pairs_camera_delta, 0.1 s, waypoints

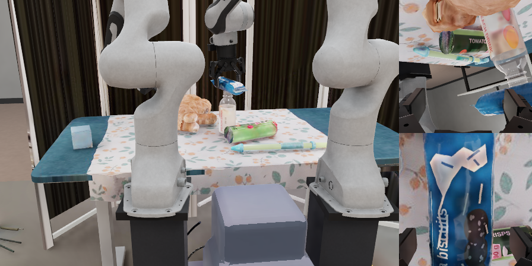R 113 -192 1449, 8 94 32, 93 -19 32, 85. L -69 -165 1437, 85 50 -19, 46 -50 73, 73. Camera 458, -1 -95 -30

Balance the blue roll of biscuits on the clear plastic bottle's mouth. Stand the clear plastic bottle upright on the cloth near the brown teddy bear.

R: position x=-1 y=-12 z=-3 rotation rx=+0.1 ry=-0.1 rz=+0.4 grip=+1 | L: position x=+0 y=+0 z=+0 rotation rx=-0.2 ry=+0.1 rz=-0.1 grip=+1
